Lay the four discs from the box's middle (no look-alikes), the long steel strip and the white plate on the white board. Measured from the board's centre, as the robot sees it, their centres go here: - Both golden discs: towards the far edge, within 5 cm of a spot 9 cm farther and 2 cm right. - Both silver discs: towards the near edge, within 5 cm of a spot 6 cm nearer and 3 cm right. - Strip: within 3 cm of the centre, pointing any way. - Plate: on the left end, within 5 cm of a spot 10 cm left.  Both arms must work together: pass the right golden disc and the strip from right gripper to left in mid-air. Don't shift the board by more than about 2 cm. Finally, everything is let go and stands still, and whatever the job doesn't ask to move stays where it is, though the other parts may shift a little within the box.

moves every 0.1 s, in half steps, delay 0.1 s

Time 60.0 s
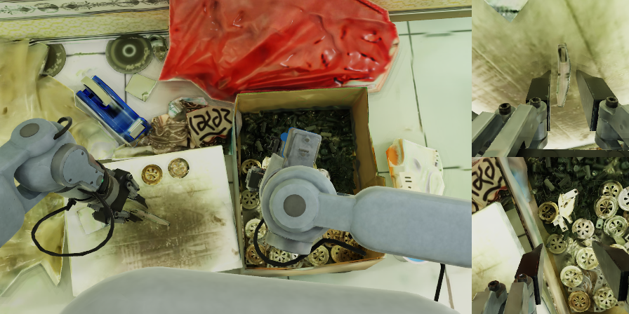C576 R518758306493596526595514472047e608671263 L460775293532594490534499594025e381671234

R542508513490532503500 L496468502500498498505
R536508510490528503500 L485440508500500500505
R531506508492526503500 L477426513
R532514510494524501500e508492501 L472432516502496502530e482478486
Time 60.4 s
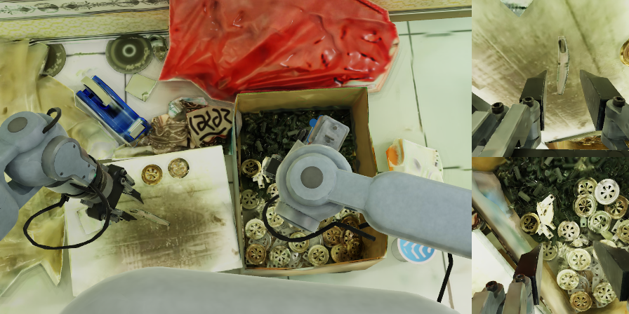C576 R524759308495598521588514454047e610670261 L458767293532594489533500594029e381671232

R529522508492522501500e504492503 L462438517502492504529e485480480
R530526510492520501500 L460442517502490504520
R521516507496512501500 L476464513502494504506
R515530506498512500500 L473464512502494504523
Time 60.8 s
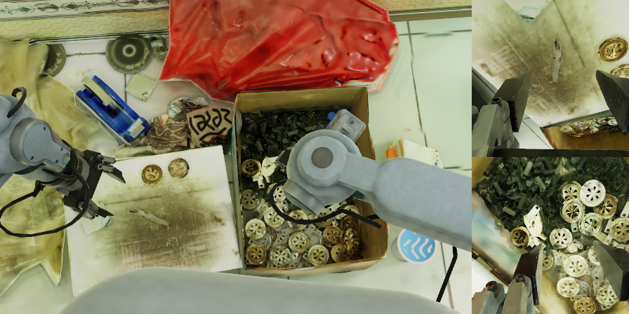C576 R530763309497599516579512441047e611670260 L450755297530595492528499596058e377665230

R513548506496514501500 L465454513501492504522
R517558506494514501500 L456446522503492506515e487478490
R513538504496510501500 L474464514502494504500e496494488
R510536503498508500500 L481472509502494502522
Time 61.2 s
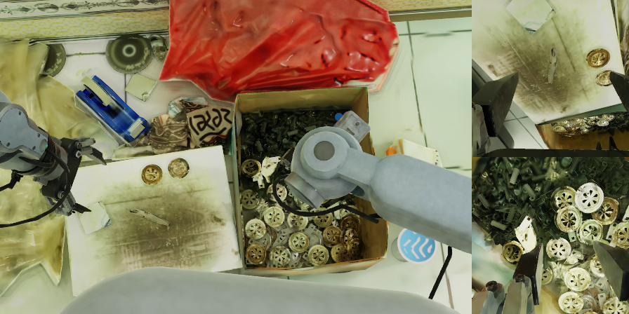C576 R532771310497599514575512434047e610672259 L444747300528596494523499597079e375662229

R502538504498506500500 L481472507500496502522
R506538501496506501500 L477472509501496504516
R504530501 L483478508500496502505
R504524503498504500500 L488482504
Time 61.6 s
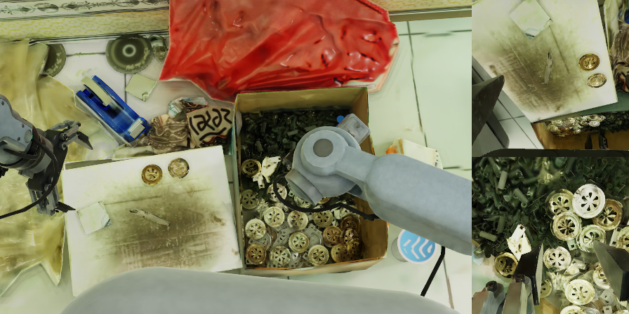C576 R533778311497599513572511431047e608675259 L440741302527596496519499598100e373659228

R502520502 L488486504500498502500e501500494
R502518502500504500500 L490488503e501502494
R502518500 L494488503
R502518500 L492488503502498500500
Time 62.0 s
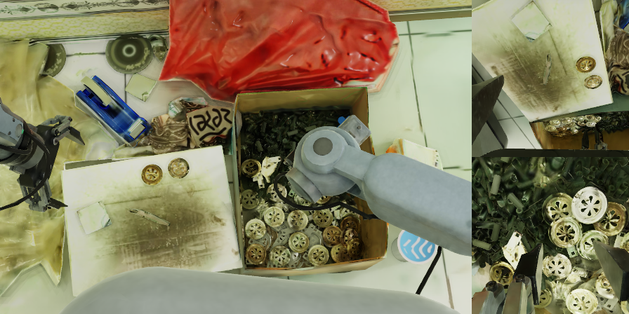C576 R533781312497599512570511430047e607676258 L438739302526596496518499598100e373659228

R502516502498502500500 L490488503
R502512500 L494492503
R500504500
hold
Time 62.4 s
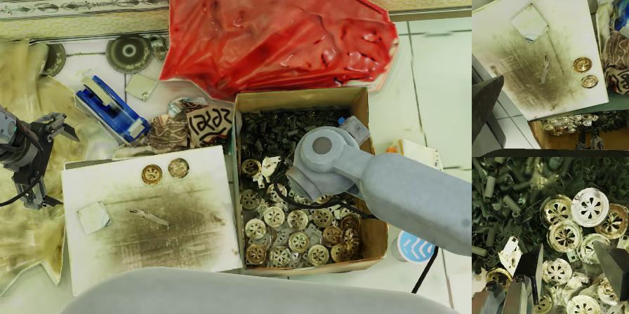C576 R534783312497599512569510429047e606677258 L437737303526597497517498598100e373658227

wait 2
R498516500
R496532502
R500534502
R504528499
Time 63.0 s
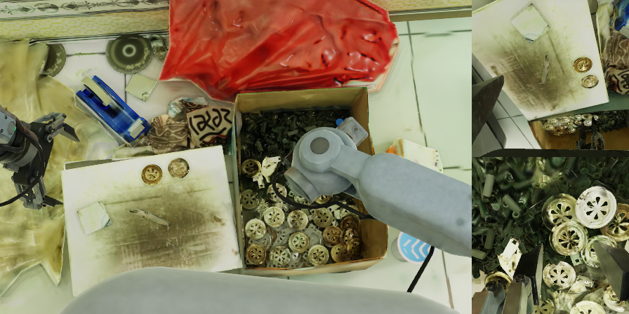C576 R533787313497599512569511429047e604678258 L437737303526597497517498598100e372658227

R502518500
R500512498
R500506498500500500483
R502504498500500500483
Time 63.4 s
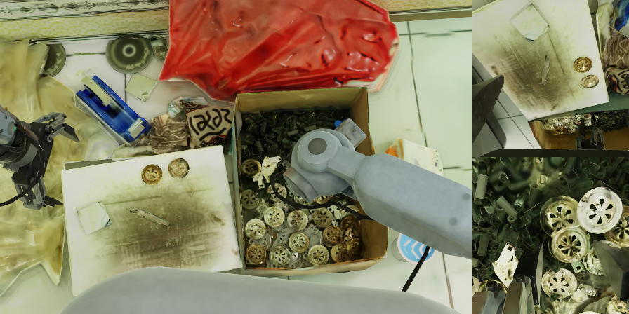C576 R533790313497599512569511428043e603679258 L437737303526597497518498598100e372658227

R502502498500500500488
R502502500500500498493
R502502500500500498493
R502502500500500500493
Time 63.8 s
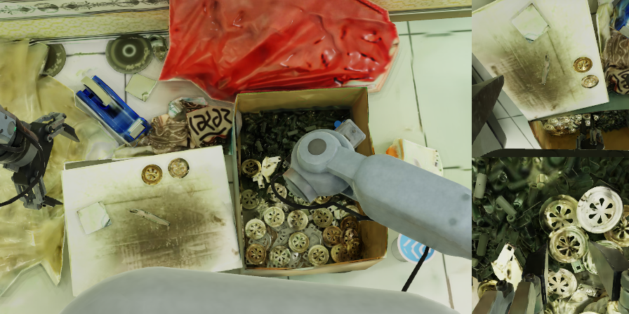C576 R533790313497599512569510428038e603679258 L437737303526597497518498598100e372658227

R502492500
R504482498
R490442499
R474406505
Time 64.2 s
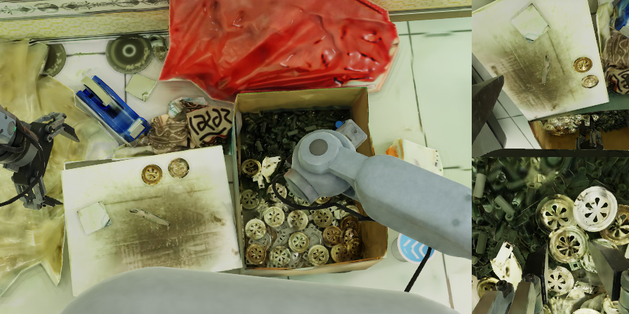C576 R534786311498599511569509428038e604678258 L437737303526597497518498598100e372658227

R473428512e504494503
R487470510e499504496
hold
hold
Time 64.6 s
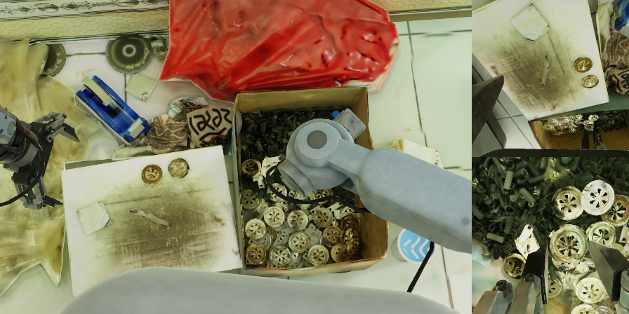C576 R530777313497599512569510428038e605677259 L437737303526597497518498598100e372658227

hold
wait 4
R482460484498498502490
R464418468497496504490
R441406463497496508504
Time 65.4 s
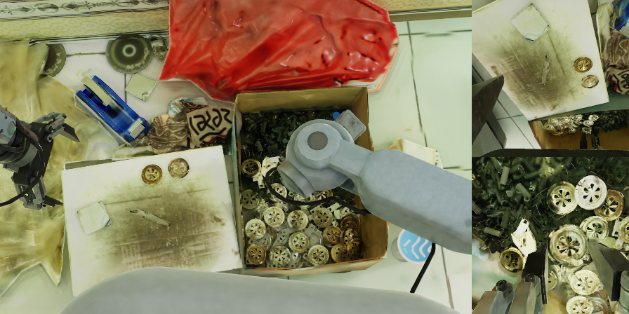C576 R529772310497599510569509429038e606676259 L437737303526597497518498598100e372658227

R434416460497496508500
R430450459497496506490
R425474463499496506490
R433490464499498504504e470502530
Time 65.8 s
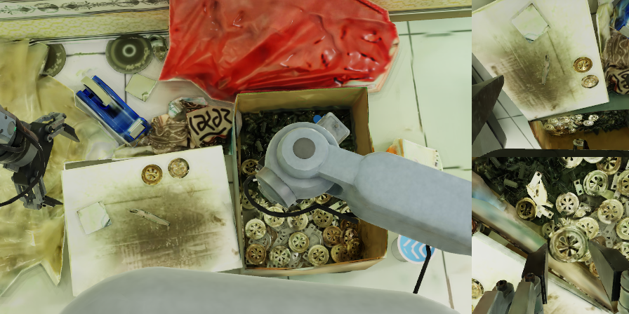C576 R515758302492599508571511430038e603676262 L437737303526597497518498598100e372658227

R434498460497498504500e468502532
R435500464499496504490
R433504462497496504490
R454504472496498502504
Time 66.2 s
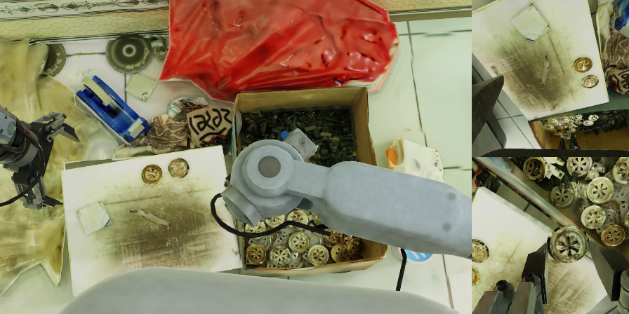C576 R502758294489599506571512431038e596678267 L437737303526597497518498598100e372658227

R454506474
R446506469498500502490e460512517
R430506459497496504490e452514516
R456504475498498502504
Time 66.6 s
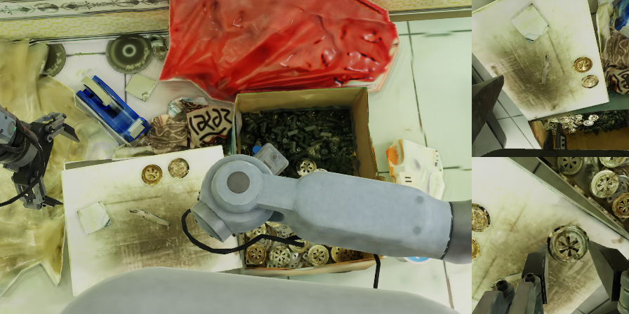C576 R493759289487599504571512431038e590681268 L437737303526597497518498598100e372658227

R454504476498498502500
R448506468496498502490
R432506458
R456506473498498500504
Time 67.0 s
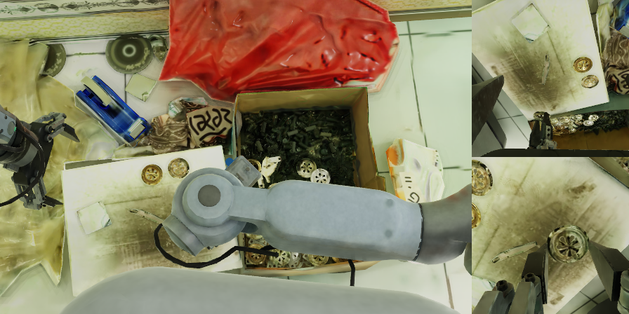C576 R482759284485599503572513432038e582684270 L437737303526597497518498598100e372658227

R454508472498498502500
R446510471498500502490
R439510462496498502490
R460508475498498502504
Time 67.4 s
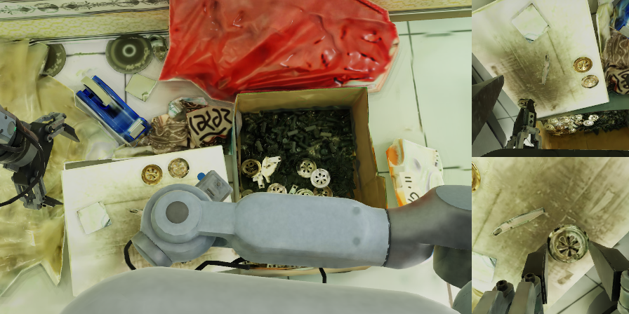C576 R472760278483599501572513432038e573687270 L437737303526597497518498598100e372658227

R476520489
R481530496500500500490
R481532494
R485526496498500500504
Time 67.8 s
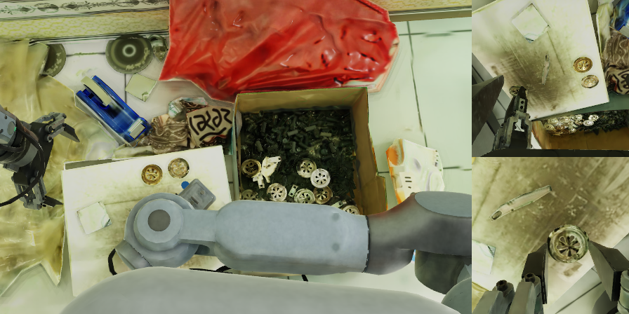C576 R466765276482598501572514432038e568689268 L437737303526597497518498598100e372658227

R487522496e485514480
R492518497500500500490e488514481
R489514495
R490510497500500500504
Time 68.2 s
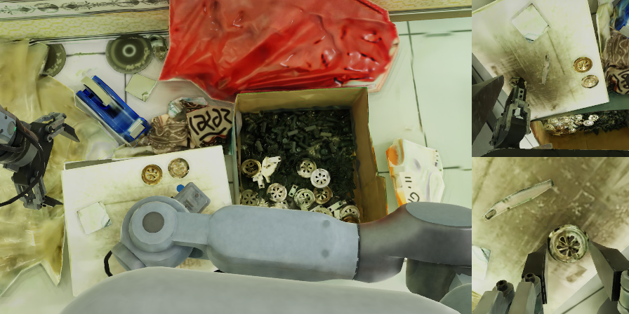C576 R465768276482598500573513433038e566691265 L437737303526597497518498598100e372658227

R494510499
R496512501500500500490
R498512498
R498506498500500500514
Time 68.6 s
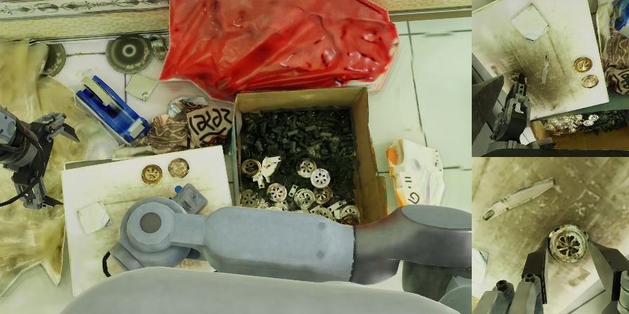C576 R464770276482598500572513432038e565692264 L437737303526597497518498598100e372658227

R498502498500500500513
R496500499500498500510e497506492
Re497506492
R496500497
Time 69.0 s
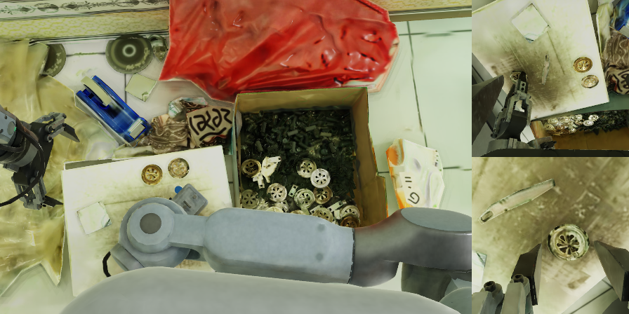C576 R464771276483598500573513433049e565692264 L437737303526597497518498598100e372658227

hold
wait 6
R512460502
R525420507
R542430525502498500500
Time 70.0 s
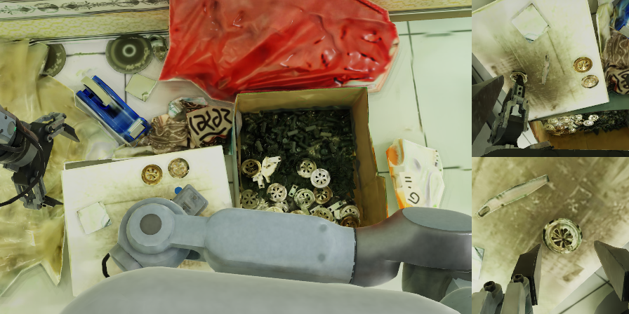C576 R467764275483599499573512433049e567691265 L437737303526597497518498598100e372658227

R557460533502496498500
R554484525
R552490528500496498500
R560496528498494496500
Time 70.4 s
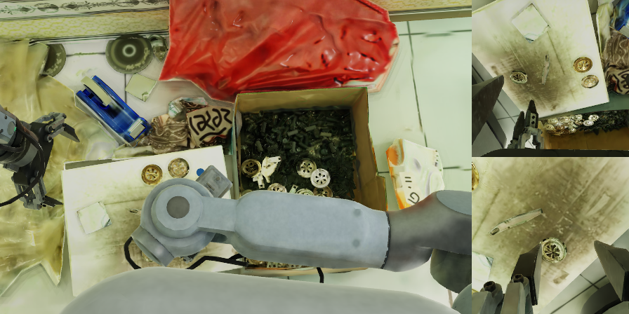C576 R475759279485599499575511435049e575687268 L437737303526597497518498598100e372658227

R569500537499496496500
R565498536499496496500
R567500536499496496500e552458526
R565500536501496496500e550452530
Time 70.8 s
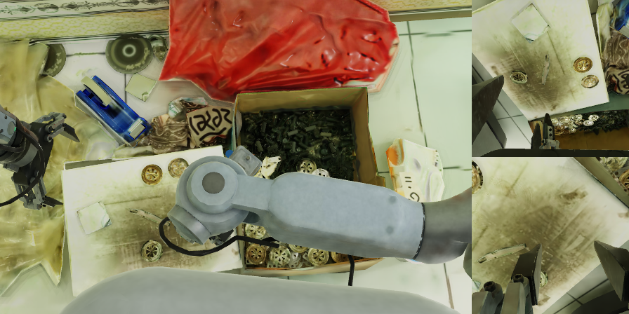C576 R489759286487599496578507438049e586682269 L437737303526597497518498598100e372658227

R571500537503494494500
R571500531499494494500
R569500531499494494500
R567500536499496496500e545452518
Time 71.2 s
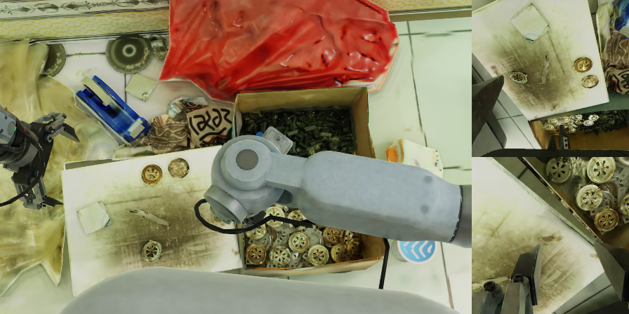C576 R502760291492600496581504441049e594675272 L437737303526597497518498598100e372658227

R567500536499496496500e545446520
R574502539501494494500
R571504533499494494500
R571506531499496494500
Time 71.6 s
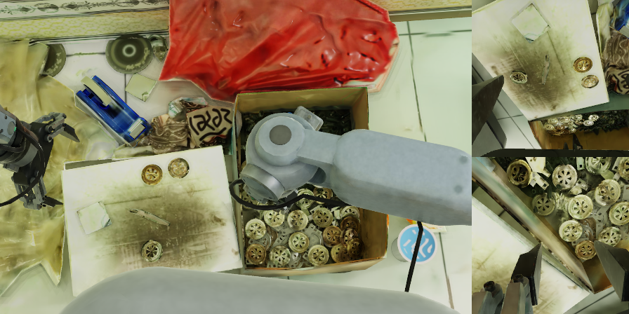C576 R516760298495600495584501445049e603667274 L437737303526597497518498598100e372658227

R564506530499496494500
R560522527e524474499
R559538523499496496500e520482497
R548532514499496494500
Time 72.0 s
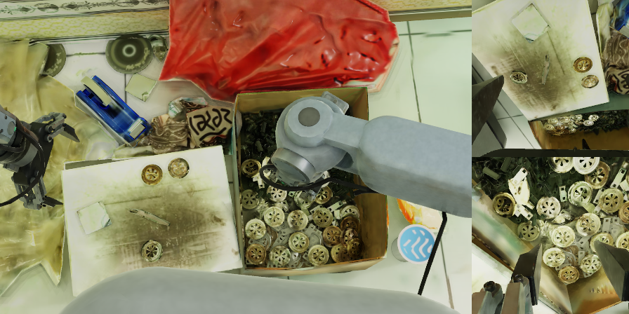C576 R528764303498600494585499448049e607663273 L437737303526597497518498598100e372658227

R531542506
R521556503
R524562495498498496500
R515552494
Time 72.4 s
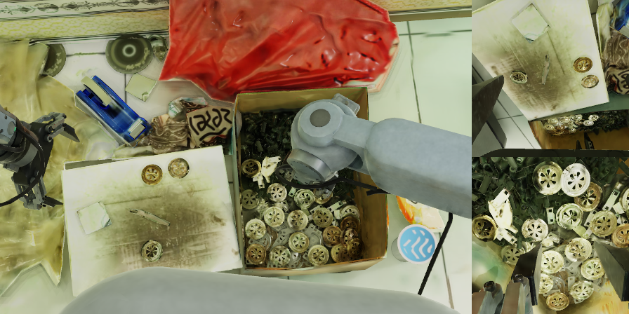C576 R532772305499600494586498449049e608664272 L437737303526597497518498598100e372658227

R508542497
R508536497
R506528497
R506522497
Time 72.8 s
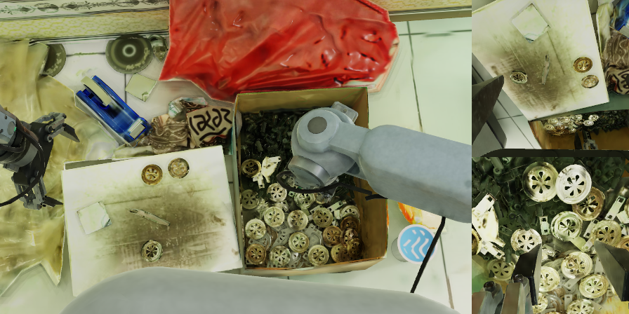C576 R534780304500600494586497449049e606666271 L437737303526597497518498598100e372658227

R504518498
R504518498
R501516496
R501516496
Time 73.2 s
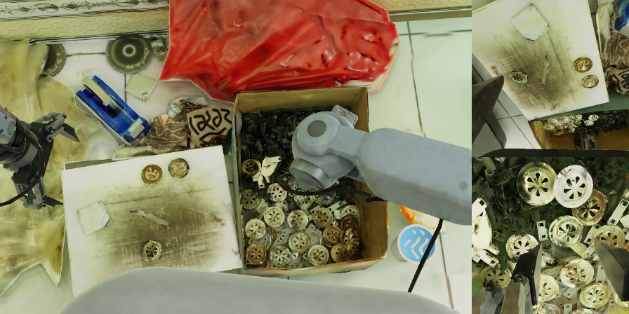C576 R535784304500600494586497449049e605668271 L437737303526597497518498598100e372658227

R502514498500498498500
R502510498
R500504498
hold
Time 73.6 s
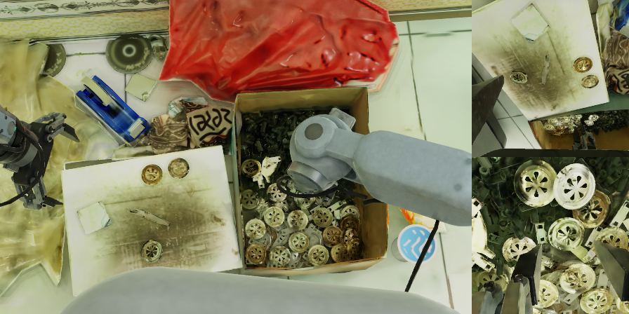C576 R535786304501600494586496450049e604669271 L437737303526597497518498598100e372658227

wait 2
R502514500
R504530499
R504532498
R503526496
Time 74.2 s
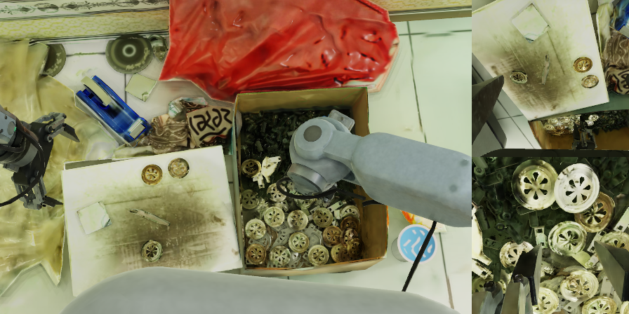C576 R535790304501600494587496450049e603670271 L437737303526597497518498598100e372658227

R500516500
R500510500
R500504500500500500481
R500502498500500502481
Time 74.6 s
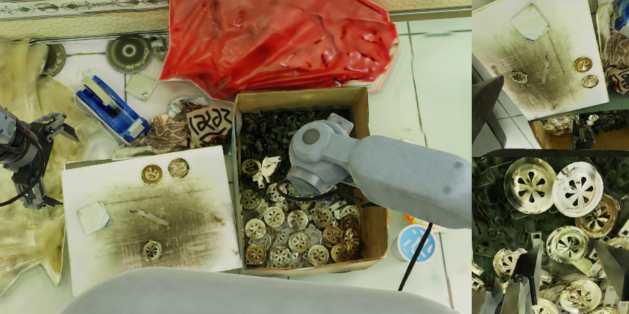C576 R535792304501600494586496450047e601671271 L437737303526597497518498598100e372658227

R502502498500500500486
R504502498500500500494
R504500498500500500494
R502500498500500500494
R502492498500500500504
R502482500
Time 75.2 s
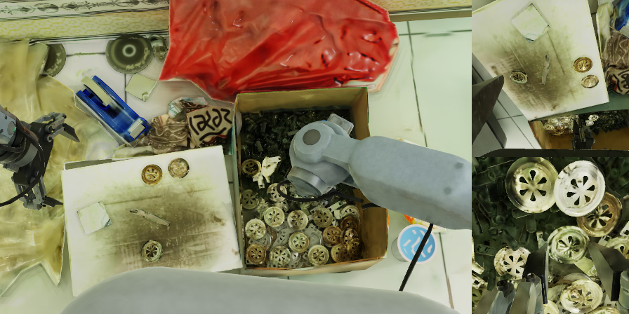C576 R535792303501600494587496450037e602670271 L437737303526597497518498598100e372658227

R488440504
R475404507
R472430514e510490501
R485472512e503502494
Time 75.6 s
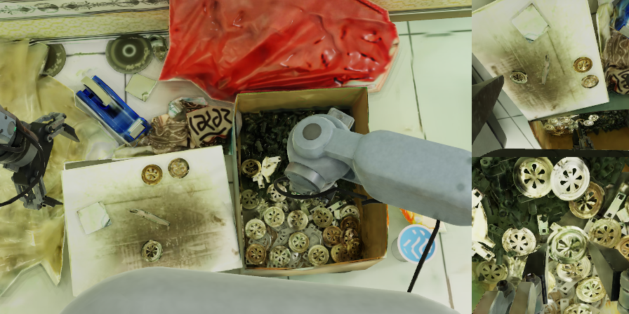C576 R533781303502600493587495450037e604668271 L437737303526597497518498598100e372658227

hold
hold
R499496504
R498496502
hold
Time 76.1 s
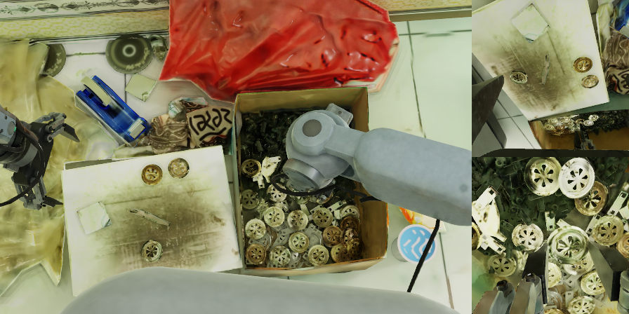C576 R532780303501600494587496450037e605668271 L437737303526597497518498598100e372658227

hold
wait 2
R485462492
R471424482501500504500
R453408480501500508500
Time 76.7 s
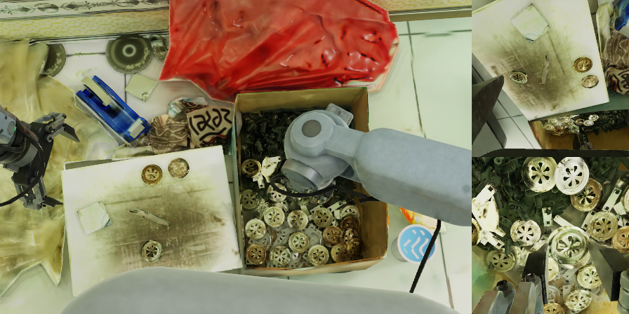C576 R531775302501600493586496450037e605667271 L437737303526597497518498598100e372658227

R453412478501500508500
R442436473501498508500
R438458470501498506500
R448478474e479496525
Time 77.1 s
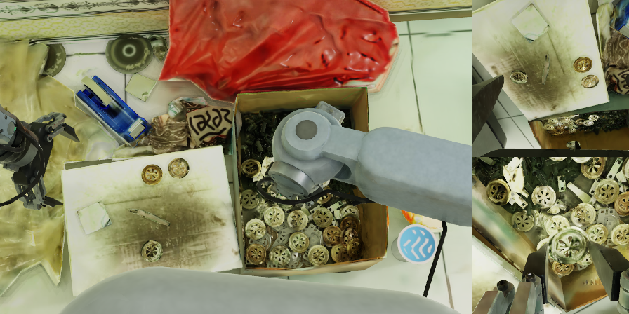C576 R521760297497600494586500450037e606665273 L437737303526597497518498598100e372658227

R444490475499498504500e473498528
R442500473499500504500
R438504470
R439506466499498504500
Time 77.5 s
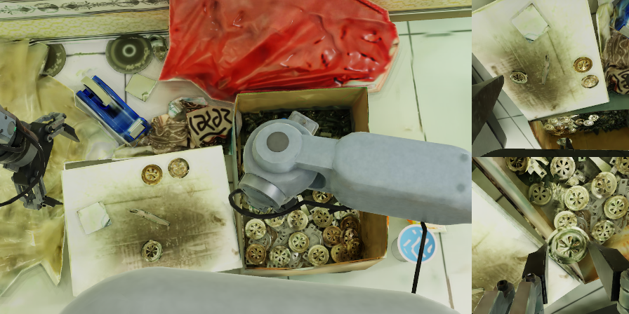C576 R511758293494600494586502450037e600666276 L437737303526597497518498598100e372658227

R435506464
R437508466501500504500e454510522
R435508466e454508522
R437506468498498502500
